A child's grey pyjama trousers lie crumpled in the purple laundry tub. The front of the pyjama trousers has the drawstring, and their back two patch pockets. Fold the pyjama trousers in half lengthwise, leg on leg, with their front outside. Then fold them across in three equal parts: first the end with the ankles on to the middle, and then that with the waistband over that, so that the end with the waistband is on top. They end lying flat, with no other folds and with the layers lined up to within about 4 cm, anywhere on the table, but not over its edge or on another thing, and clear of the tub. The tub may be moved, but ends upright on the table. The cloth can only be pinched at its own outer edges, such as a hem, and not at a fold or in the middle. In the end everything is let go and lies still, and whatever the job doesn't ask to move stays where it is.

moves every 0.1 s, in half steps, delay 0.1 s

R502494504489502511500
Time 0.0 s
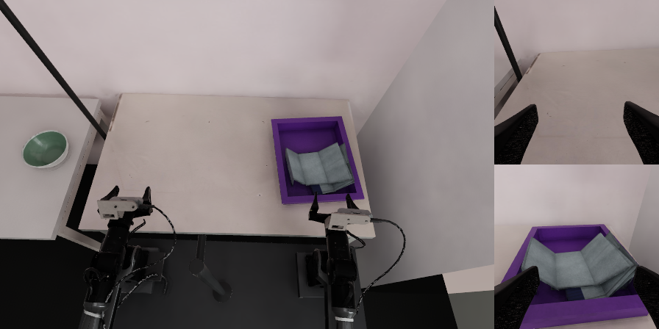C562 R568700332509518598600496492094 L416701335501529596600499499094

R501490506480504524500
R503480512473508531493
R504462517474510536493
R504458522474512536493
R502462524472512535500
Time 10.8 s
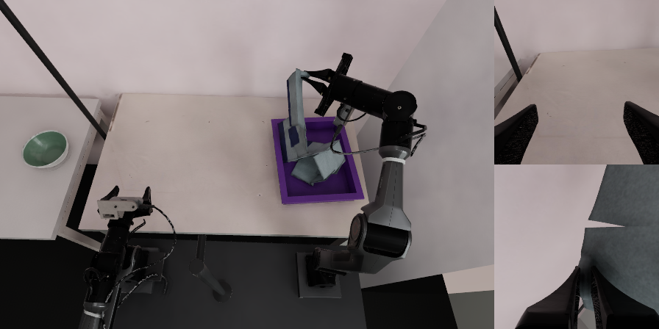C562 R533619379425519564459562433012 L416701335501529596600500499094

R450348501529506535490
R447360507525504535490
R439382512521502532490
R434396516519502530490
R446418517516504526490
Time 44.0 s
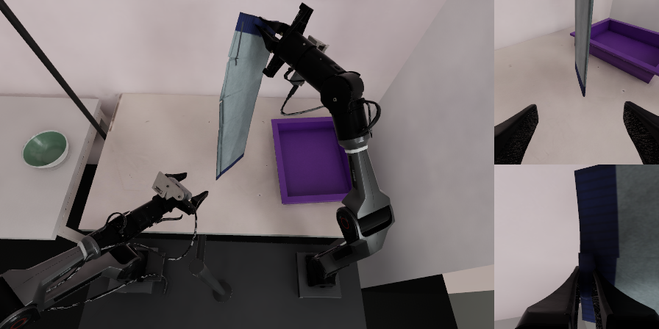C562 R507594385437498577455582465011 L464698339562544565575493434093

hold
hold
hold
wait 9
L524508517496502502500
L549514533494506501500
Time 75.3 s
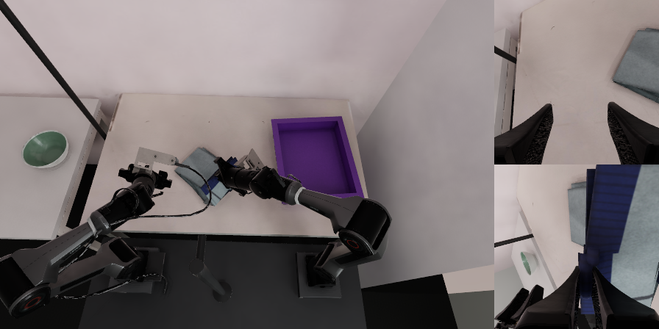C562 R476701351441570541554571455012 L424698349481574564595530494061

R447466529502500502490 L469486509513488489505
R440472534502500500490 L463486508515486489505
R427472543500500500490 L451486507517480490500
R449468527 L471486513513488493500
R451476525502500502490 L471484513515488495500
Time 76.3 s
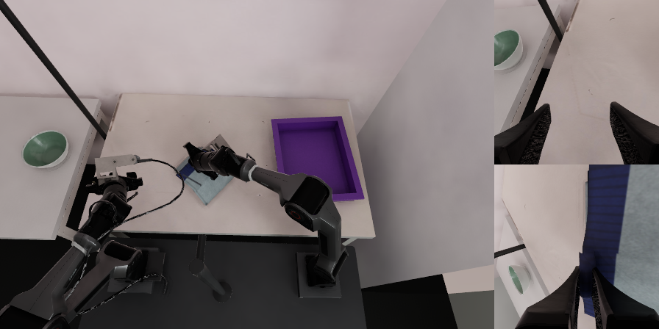C562 R455711365449577538559564450012 L403698344466568565594521527066

R449490529502502500490 L514482525508510501500
R453498525500502498490 L516482526508510501500
R460494522500502498490 L516484526506510501500
R466484517502502500490 L512486521504508500500
R473474513502502500490 L508488517504506502500
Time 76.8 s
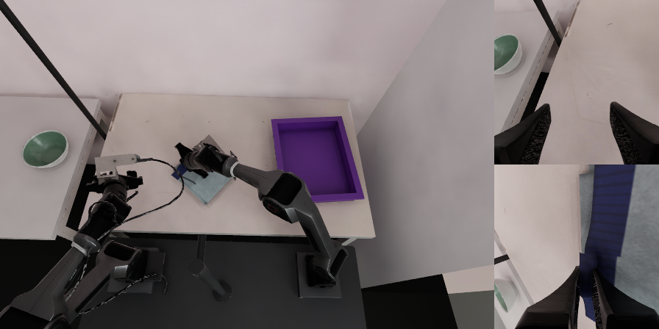C562 R447725371456582535563557447012 L404697346468567568595520525066

R477464510502502500490 L505490511
R481456506 L503494506
R488454503504500502490 L502498502
R492454497 L502500502
R496458496502500500490
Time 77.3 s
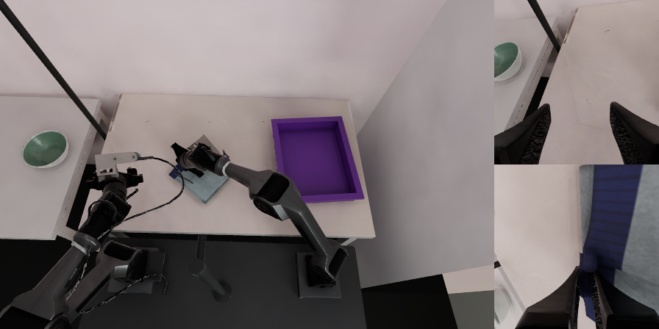C562 R443728374457583535563555446012 L404695347469565569595520524066

R496462496500502498490
R498468496498502496490
R499472494
R503474492498500496490
R505470490
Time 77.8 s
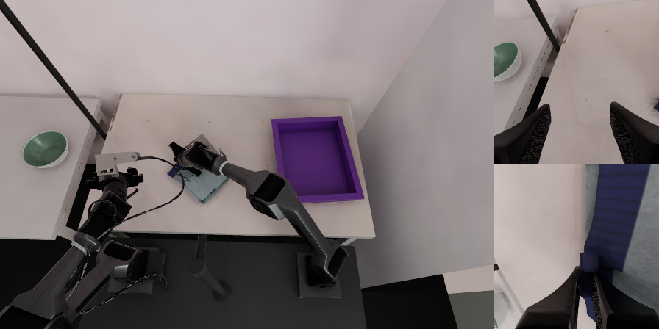C562 R442729375459584535564554445012 L404695347469565569595520524066

R505468488
R505464488
R505464488
R507462489
R507462489
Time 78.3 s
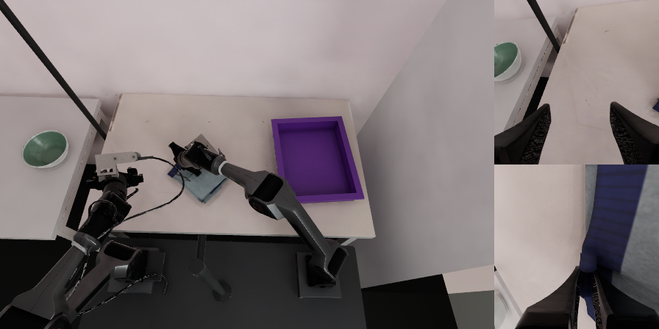C562 R442730375460585534564553445012 L404695347469565569595520524066

R505464490
R503468494
R500472498
R496476502
R496478504504500504490
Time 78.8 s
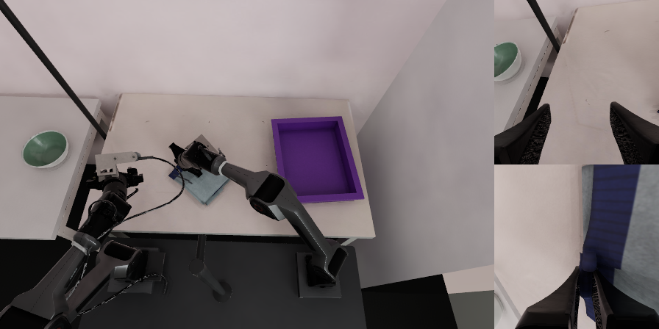C562 R443728373462586533566550444012 L404695347469565569595520524066

R495482506
R496486504
R496492504
R496494504
R496494504
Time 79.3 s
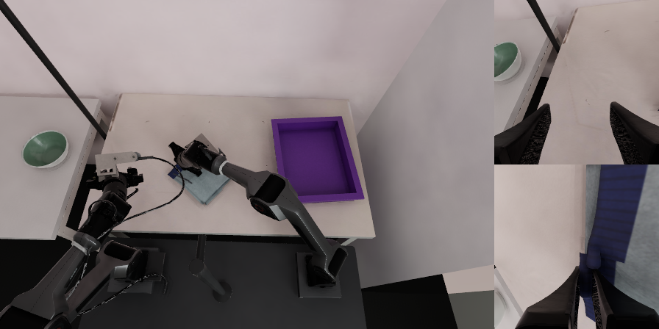C562 R443727373462586534566551445012 L404695347469565569595520524066

R496494504
R496496504
R498498502
hold
hold
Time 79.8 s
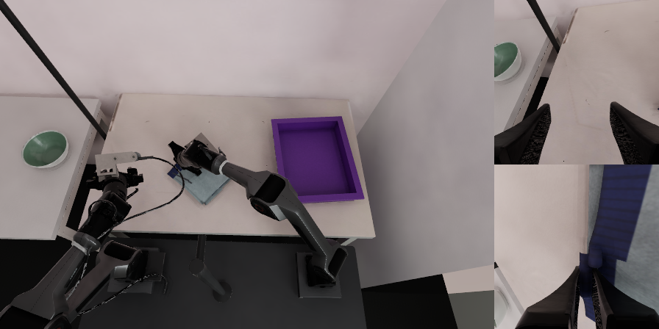C562 R443726373461586534565552445012 L404695347469565569595520524066

hold
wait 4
R500492500502500502514
R498484502504500504508
R507462495504500504514
R515446487504500504508
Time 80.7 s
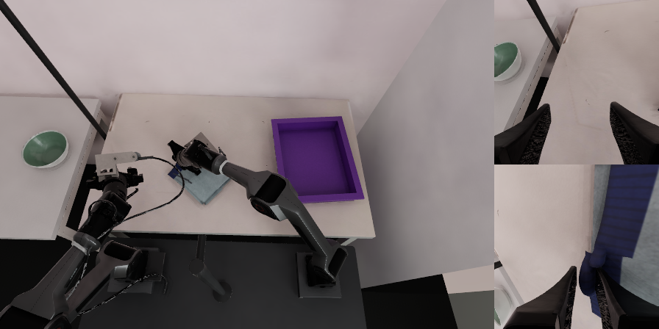C562 R442724374460584535564554445022 L404695347469565569595520524066

R535426471500500502511
R550416459498500498507
R572420445495500491515
R587428432491500487513
R598438425489500487519
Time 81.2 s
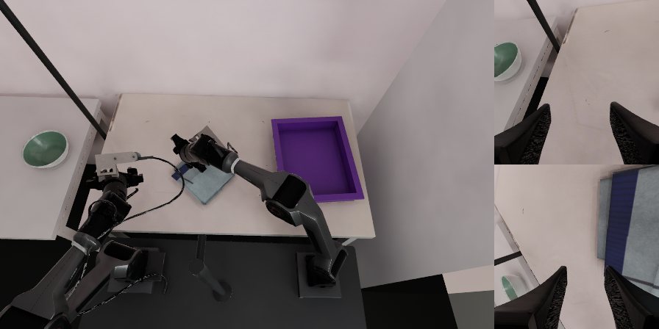C562 R452704366458583536563555446045 L404695347469565569595520524066

R602444424489500487513
R602448424491500489518
R600450422491500489513
R568480444491500491507
R535508469493500491500
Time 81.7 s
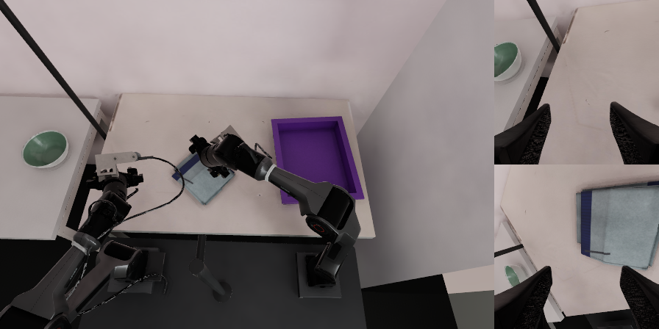C562 R471685353460584536564554445069 L404695347469565569595520524066

R509532487493500489500
R503542492491500489500
R501540494491498489500
R502540496491498489500
R502536496493498489500
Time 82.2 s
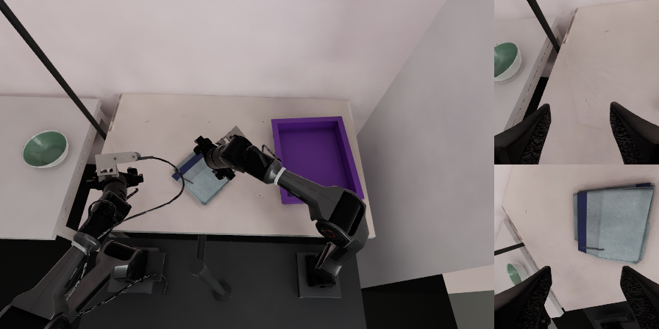C562 R473685351460585535564553445069 L404695347469565569595520524066

R500530498495500493500
R500518498
R500508500
hold
hold
